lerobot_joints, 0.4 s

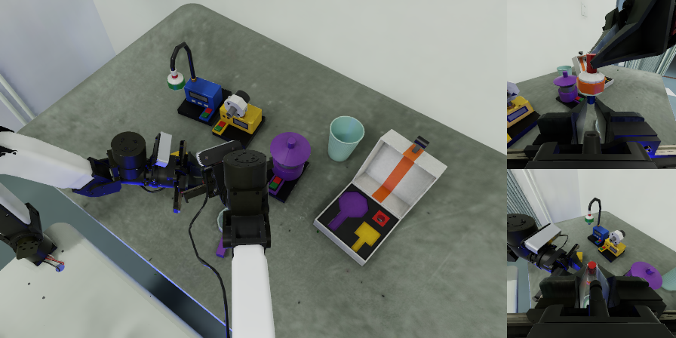R joints 40 89 68 -11 -17 -11, 335 29 210, 43 73 -53, 86 -51 -1, 14. L joints -29 91 29 51 24 5, 334 40 138, 59 -79 -19, -80 -60 2, 14. Camera 80 -241 821, 40 29 -87, 59 -81 0
{"right_j1.pos": 39.9, "right_j2.pos": 88.9, "right_j3.pos": 68.4, "right_j4.pos": -11.3, "right_j5.pos": -16.9, "right_j6.pos": -11.3, "right_grip.pos": 16, "left_j1.pos": -28.7, "left_j2.pos": 90.7, "left_j3.pos": 29.2, "left_j4.pos": 51.1, "left_j5.pos": 24.1, "left_j6.pos": 4.9, "left_grip.pos": 16}

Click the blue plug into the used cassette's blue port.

{"right_j1.pos": 39.9, "right_j2.pos": 88.9, "right_j3.pos": 68.4, "right_j4.pos": -11.2, "right_j5.pos": -16.9, "right_j6.pos": -11.4, "right_grip.pos": 38, "left_j1.pos": -28.7, "left_j2.pos": 91.1, "left_j3.pos": 29.0, "left_j4.pos": 52.2, "left_j5.pos": 24.2, "left_j6.pos": 4.6, "left_grip.pos": 0}
